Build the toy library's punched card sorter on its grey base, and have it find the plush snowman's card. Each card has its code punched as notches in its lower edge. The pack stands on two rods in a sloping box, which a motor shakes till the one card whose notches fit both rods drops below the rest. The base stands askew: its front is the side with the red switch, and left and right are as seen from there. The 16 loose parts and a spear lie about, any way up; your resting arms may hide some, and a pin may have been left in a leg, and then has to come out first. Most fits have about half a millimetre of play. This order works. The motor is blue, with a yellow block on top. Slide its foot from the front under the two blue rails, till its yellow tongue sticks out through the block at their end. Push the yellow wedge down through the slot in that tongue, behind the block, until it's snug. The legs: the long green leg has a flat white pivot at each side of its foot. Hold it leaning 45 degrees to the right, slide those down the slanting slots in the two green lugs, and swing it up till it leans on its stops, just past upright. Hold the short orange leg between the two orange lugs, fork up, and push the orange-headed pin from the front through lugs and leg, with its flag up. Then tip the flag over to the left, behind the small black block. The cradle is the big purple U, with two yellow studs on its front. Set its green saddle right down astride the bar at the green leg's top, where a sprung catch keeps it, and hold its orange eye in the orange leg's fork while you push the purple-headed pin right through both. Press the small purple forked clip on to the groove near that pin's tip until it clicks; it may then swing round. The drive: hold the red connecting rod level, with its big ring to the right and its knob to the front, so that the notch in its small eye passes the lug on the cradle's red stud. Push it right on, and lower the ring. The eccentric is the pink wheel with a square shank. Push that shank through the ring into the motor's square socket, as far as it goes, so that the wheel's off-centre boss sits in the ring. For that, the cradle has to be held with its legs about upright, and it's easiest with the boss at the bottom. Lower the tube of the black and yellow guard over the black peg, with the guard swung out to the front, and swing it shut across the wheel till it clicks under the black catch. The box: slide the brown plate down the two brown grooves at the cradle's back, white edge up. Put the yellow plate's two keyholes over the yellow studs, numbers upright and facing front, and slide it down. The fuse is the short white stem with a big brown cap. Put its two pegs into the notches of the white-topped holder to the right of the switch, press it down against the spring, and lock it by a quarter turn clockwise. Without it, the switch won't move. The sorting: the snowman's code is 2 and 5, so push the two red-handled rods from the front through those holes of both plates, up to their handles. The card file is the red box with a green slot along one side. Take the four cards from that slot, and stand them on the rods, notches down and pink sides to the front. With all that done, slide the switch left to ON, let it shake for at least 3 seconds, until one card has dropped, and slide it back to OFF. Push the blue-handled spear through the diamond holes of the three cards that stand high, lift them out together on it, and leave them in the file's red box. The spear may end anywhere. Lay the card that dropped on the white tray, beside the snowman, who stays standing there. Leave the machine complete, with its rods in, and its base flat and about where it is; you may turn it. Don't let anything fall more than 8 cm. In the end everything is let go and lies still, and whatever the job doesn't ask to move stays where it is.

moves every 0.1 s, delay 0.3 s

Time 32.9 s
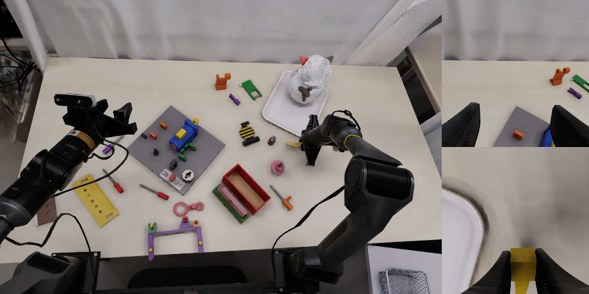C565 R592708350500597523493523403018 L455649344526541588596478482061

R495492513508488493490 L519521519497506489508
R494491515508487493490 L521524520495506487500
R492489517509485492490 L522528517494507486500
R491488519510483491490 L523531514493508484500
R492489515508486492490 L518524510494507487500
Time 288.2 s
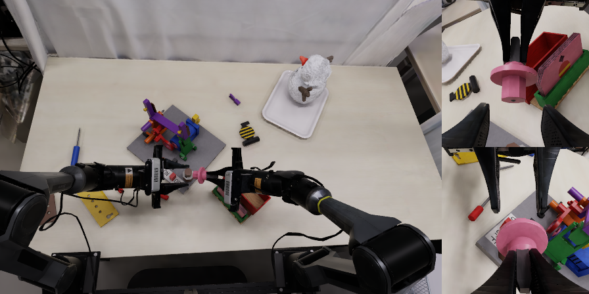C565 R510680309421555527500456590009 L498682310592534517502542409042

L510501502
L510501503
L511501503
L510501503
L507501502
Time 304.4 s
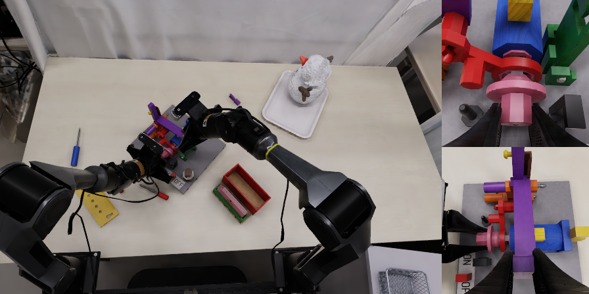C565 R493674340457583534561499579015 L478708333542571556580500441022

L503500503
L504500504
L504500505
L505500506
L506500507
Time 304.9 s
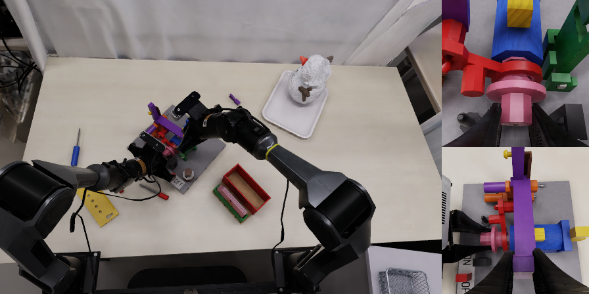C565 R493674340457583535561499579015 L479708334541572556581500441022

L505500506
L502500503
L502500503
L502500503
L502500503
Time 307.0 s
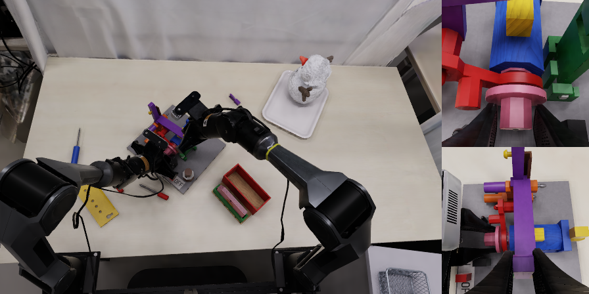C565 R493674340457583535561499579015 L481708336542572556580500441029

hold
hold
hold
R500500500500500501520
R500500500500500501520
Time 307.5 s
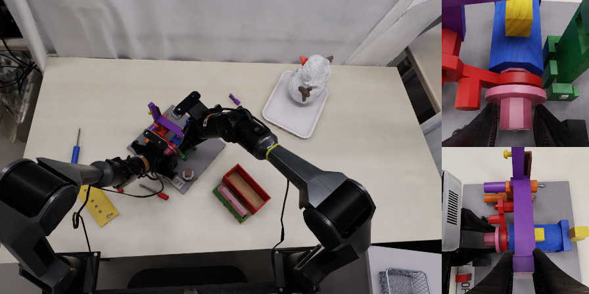C565 R493674340457583535561499579015 L481708336542572556580500440029

R499500500500500501515
hold
hold
hold
hold
hold
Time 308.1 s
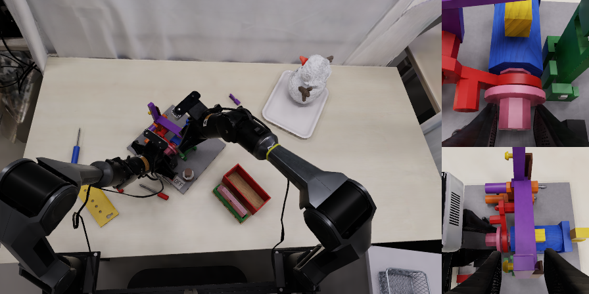C565 R493673340456583534561499579034 L481708336542572556580500440029

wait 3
R506492496500500499500 L494493494
R512482492500500498500 L488486489500499501500
R521483494498502497500 L482475486500498501500
R528488497497504496500 L477470486500497502500
R526494501497504496500 L479477488499496503500
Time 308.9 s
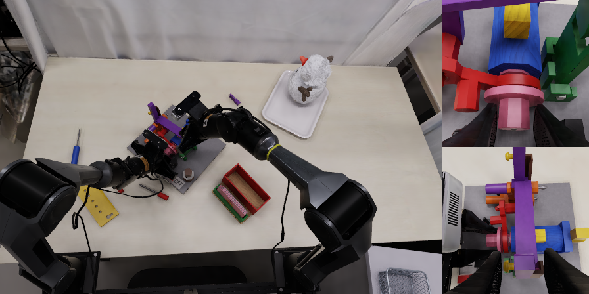C565 R494671339455583535561499580034 L481705335543570557580501440029

R528507506496506494512 L479477493500495504500
R530518511494508493512 L477474497501493504500
R534526515493509493506 L475470499502492504500
R526523511495507494500 L480480499500493504500
R526525509494507494517 L481480497500493503500
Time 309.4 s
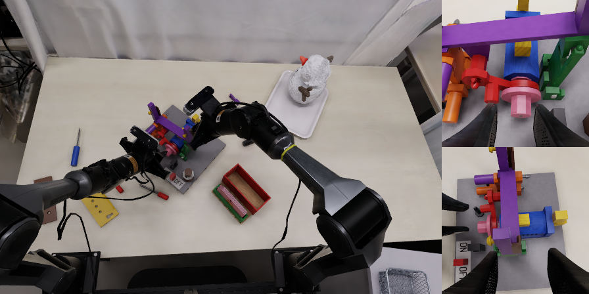C565 R505670342462586535567500574045 L474689333540566563582505443029

R529526509494507494517 L479474497501492502500
R535530512493509493509 L477466497502491502500
R527524508494507494500 L482477497501493502500
R527524507494507494517 L481478494500493501500
R530526506493507494517 L480475490500492500500
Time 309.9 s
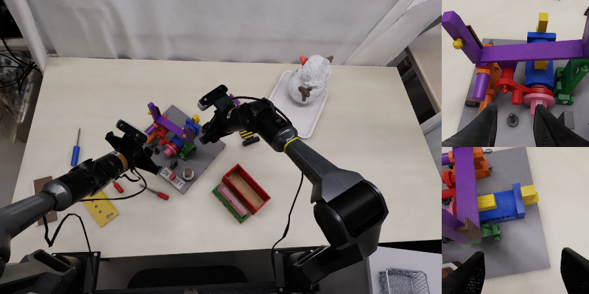C565 R515678347470590533574500567062 L468678333534564569585510449029

R536530506492509493509 L477469488500492500500
R528524503493506494500 L482478491499494500500
R529524501493507495506 L482479487499495500500
R532526501492507495506 L482477482499495499500
R537531501491509494500 L479472478499494498500
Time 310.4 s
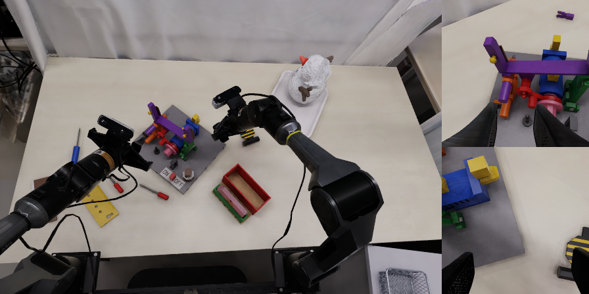C565 R527687351480594529581500559080 L462665330529560575589511456029

R528524500492507495500 L484481484498495499500
R527523498492506495500 L485483481498496499500
R529523497492506495500 L484482475498496498500
R533525497492507495500 L482477470499496497500
R530523496492507495500 L483479468498497497500
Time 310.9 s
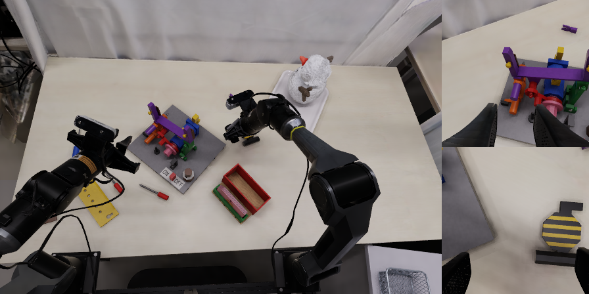C565 R537695352486596523586500551084 L457655324527557577592510461029

R524520495493506496500 L486483469498499497500
R519516494494504496500 L488488472497499498500
R516513494495503497500 L490492476497500499500
R512510495495502497500 L493496483497499499500
R508508495496501498500 L495498485
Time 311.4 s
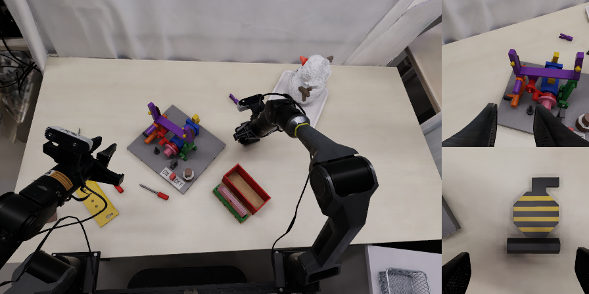C565 R546702353491598518590500543084 L452645313528554579593506463029

R505506495497501498500 L495499487497500499500
R504504496498500498500 L495499487
R504504496498500498500 L496500488
R504504497 L496500488498500499500
R503503497 L496500489
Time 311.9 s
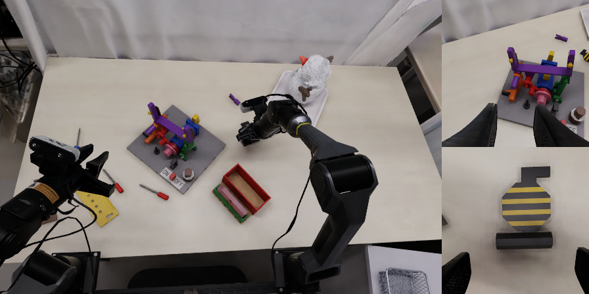C565 R548703352492598516591500542084 L450642307529553579593504463029

R502503497 L496500489
R501502498 L497503491497500500500
L498503493497499500500
L498504495497499500500
L498504496497499500500
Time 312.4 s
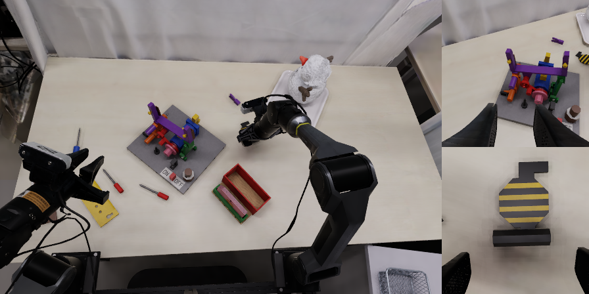C565 R549704352494599515591499542084 L449640304531552580593503462029

L498504497497499501500
L498504497497500501500
L498503498
L499501499
hold
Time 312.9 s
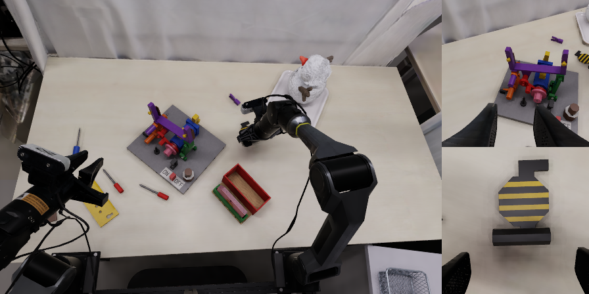C565 R549704351494599514591499542084 L449641303530553579593503463029

hold
hold
hold
R499509502
R498516503
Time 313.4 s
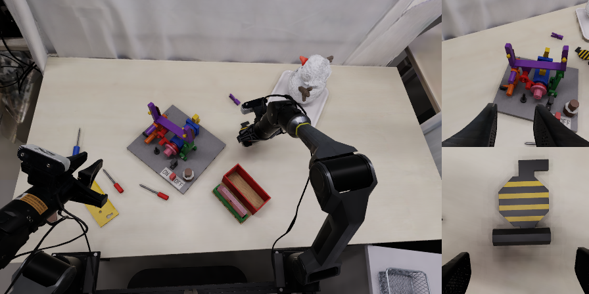C565 R549704351494599514591499542084 L449641303531554579593503462029

R498517504
R497515505
R496512506
R496510506
R497508505
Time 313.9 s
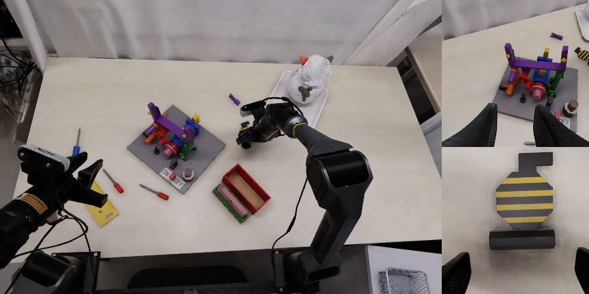C565 R550710351495599513591500542084 L449641303531554579593502462029

R497507505
R497507505
R496508505
R496506504
R497503504
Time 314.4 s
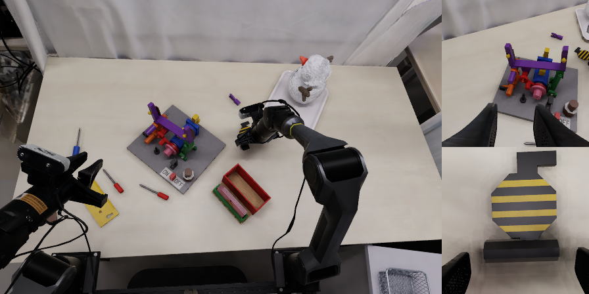C565 R550714352495599513591499541084 L449641303531554579593503462029

R497501503
R496499503
R497499503
R497499503
R497499503
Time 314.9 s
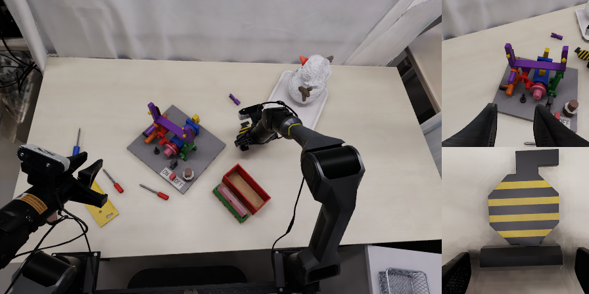C565 R549716353495599513591499541084 L449641303531554579593503462029

R497499503
R497500502
R498500501
hold
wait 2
R500499500500500501460
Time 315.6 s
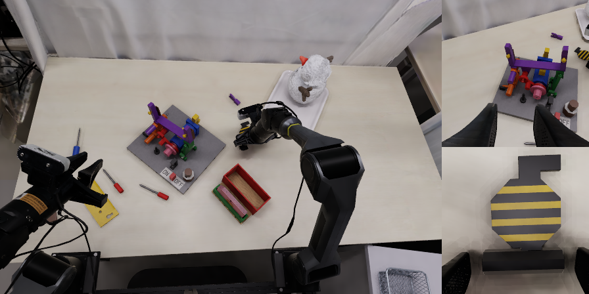C565 R549716353495599514591499541084 L449641303531554579593503462029

R500499500500500501460
R500500500500500500460
R500500500500500500460
R500500500500500500460
R500499500500500500460
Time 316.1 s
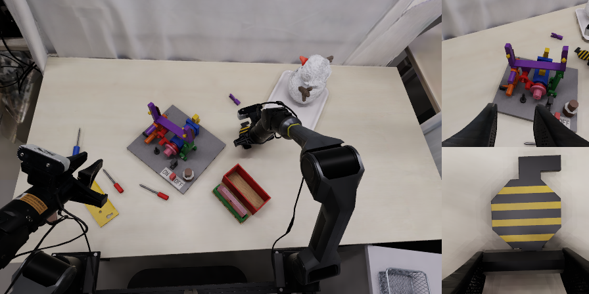C565 R549716353494599514591499542059 L449641303531554579593503462029

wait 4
R501487500
R501475500
R489470493499503500490
R477470489500505500490
R469473486500507500490
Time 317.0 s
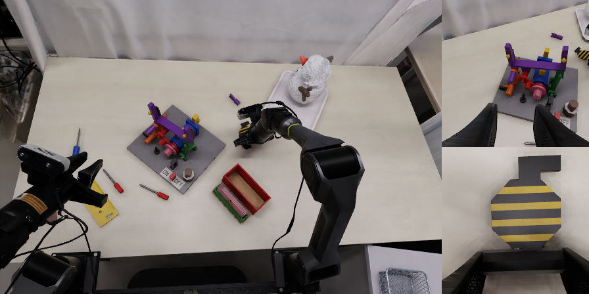C565 R549714353495599514591499542059 L449641303531554579593502462029

R466478482501507500490
R466482478500508500490
R467485476500509501490
R477490481500507500490
R479491479500507500490
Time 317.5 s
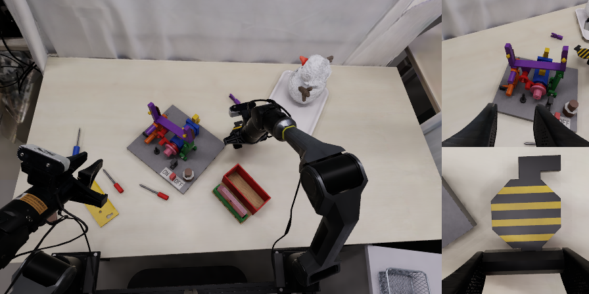C565 R537704346494599514594501534059 L449641303531554579593502462029

R477490475500507500490
R474488471500508500490
R480490477500506500490
R482490477500507500490
R480490473500508500490
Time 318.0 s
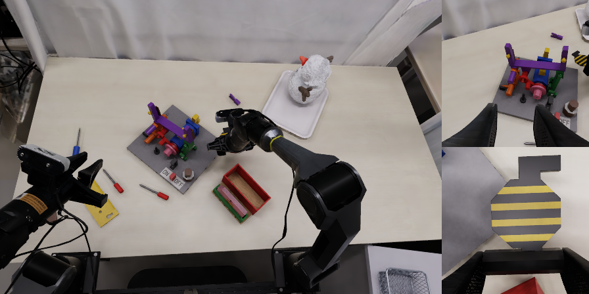C565 R524700335494599514597503522059 L449641303531554579593502462029

R478489468501510500490
R483491475501507500490
R485491474501508500490
R485490471501508501490
R483489466501510501490
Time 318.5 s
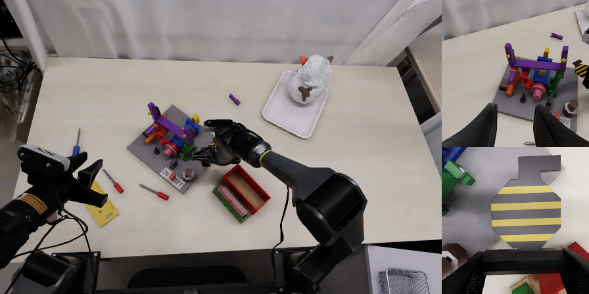C565 R515697325494599515599504512059 L449641303531554579593502462029

R487491473501507501490
R489492472501508501490
R489492468501509501490
R487491463501511501490
R491492472501508501490
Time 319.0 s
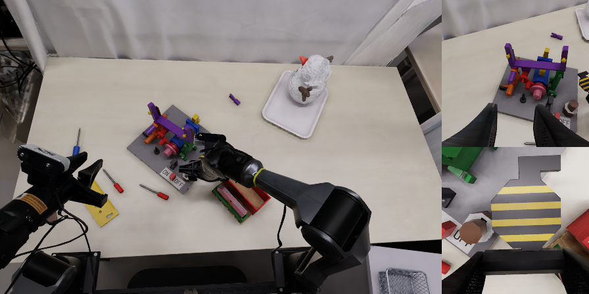C565 R508694312493598516600507500059 L449641303531554579593502462029

R493499472501508500490
R492506469501507500490
R491510464501509499490
R493506474501506500490
R495514483500504498490
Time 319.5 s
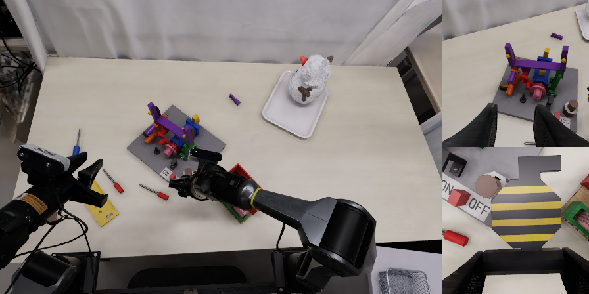C565 R503694298494598517599508488059 L449641303531554579593502462029

R497523488500501496490
R499528490499501495490
R499526490499500495490
R500518494500500496490
R501514496500499497490
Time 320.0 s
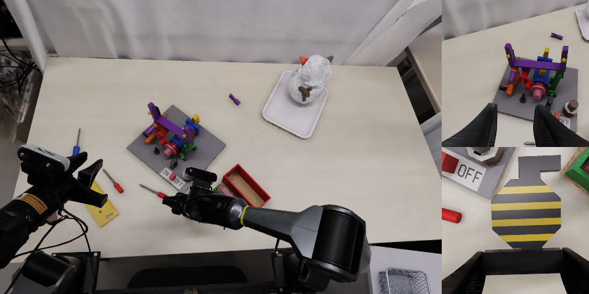C565 R501700291497599516598506483059 L449641303531554579593502462029

R502513497500499497490
R502513498500499497490
R502512498500499497490
R502511498500499497490
R503511498501499497490
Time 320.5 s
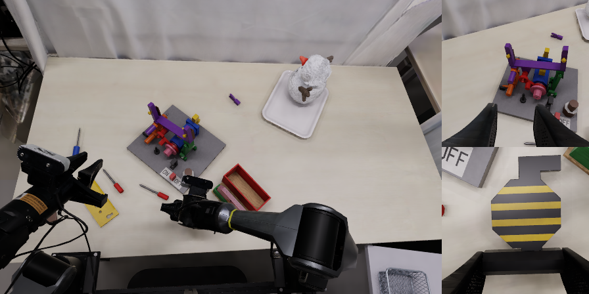C565 R501706288500599514598502482059 L449641303531554579593502462029

R503511498501499497490
R503509499501499497490
R502506500
R502503501
R502502501
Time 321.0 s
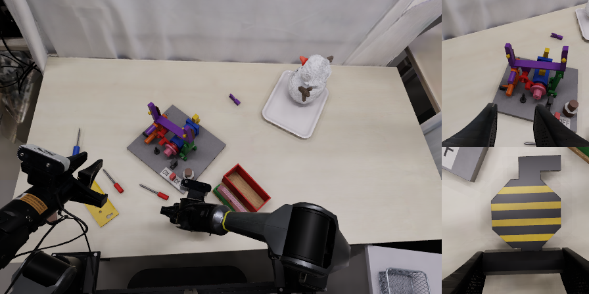C565 R501710287503599514598500482059 L449641303531554579593502462029

R502501501
R501501501
R501501501
hold
hold
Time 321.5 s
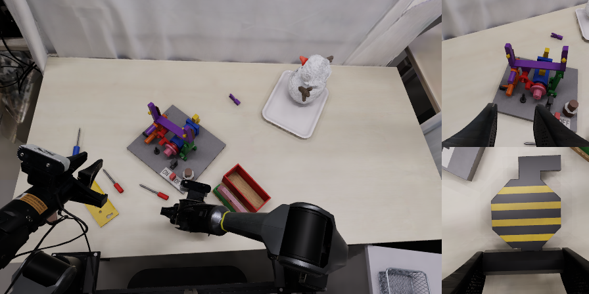C565 R501710287503599515599499483059 L449641303531554579593502462029

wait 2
R500504500
R500507500
R500508500
R501509500
R501510500
